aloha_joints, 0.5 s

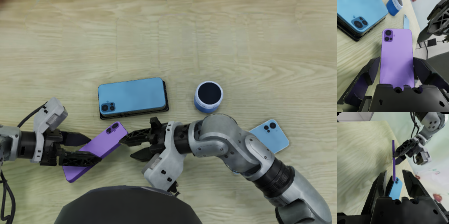R joints -41 -32 33 -19 -15 -14 62, 198 56 126, -6 86 -51, 54 46 71, 34. L joints -21 56 4 -13 -34 76 -75, 199 138 82, 1 -85 -53, -57 -44 69, 70. Camera 111 -15 705, 26 0 -97, 1 -100 0
[-0.361, 0.974, 0.062, -0.221, -0.600, 1.320, -1.307, 0.86, -0.708, -0.562, 0.580, -0.333, -0.258, -0.244, 1.079, 0.42]

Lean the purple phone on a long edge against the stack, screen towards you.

[-0.371, 0.978, 0.057, -0.225, -0.640, 1.321, -1.291, 0.66, -0.708, -0.562, 0.580, -0.333, -0.258, -0.244, 1.079, 0.42]
